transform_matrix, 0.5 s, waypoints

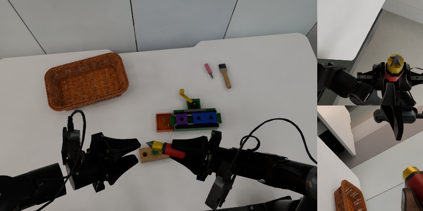R 180 -20 322, 37 93 0, 47 -19 86, 26. L 182 75 359, 27 -88 -38, 49 -22 85, 40. Camera 76 34 846, 38 -6 -92, -14 -99 0
right matrix: -0.801 0.468 0.372 0.180 0.320 -0.190 0.928 -0.020 0.505 0.863 0.002 0.322; gripper: 0.026
left matrix: 0.830 0.487 0.272 0.182 0.417 -0.218 -0.882 0.075 -0.370 0.846 -0.384 0.359; gripper: 0.040

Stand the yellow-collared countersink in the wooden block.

right matrix: -0.801 0.469 0.373 0.180 0.321 -0.190 0.928 -0.020 0.506 0.863 0.002 0.322; gripper: 0.000
left matrix: 0.829 0.484 0.282 0.193 0.422 -0.208 -0.882 0.025 -0.368 0.850 -0.377 0.326
